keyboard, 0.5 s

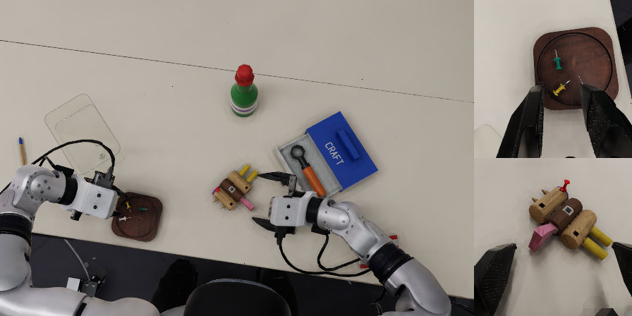R 45 935 166, -83 48 29, 13 -34 93, 80. L -223 911 150, 60 79 -7, -28 13 -95, 28. Camera 970, 0 97 25, 100 0 0

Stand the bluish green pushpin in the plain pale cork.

L> d7 f11 w1 k6 q6 l3
